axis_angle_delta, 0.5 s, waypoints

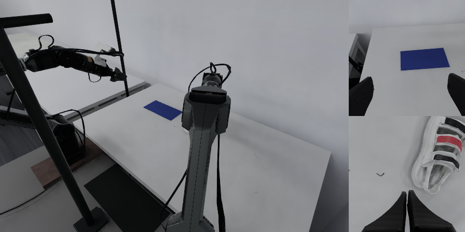R 430 -77 77, 17 3 -99, 74 65 14, 0. L 265 302 254, 84 4 -55, 2 -100 -4, 88. Camera -138 -383 569, 61 54 -57, 66 -75 0

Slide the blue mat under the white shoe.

right position: 0.3 3.9 1.8; rotation: 0.45 -0.20 -0.87 12.3; gripper: 8.6
left position: -0.1 -0.1 0.1; rotation: 0.04 -1.00 -0.03 0.2
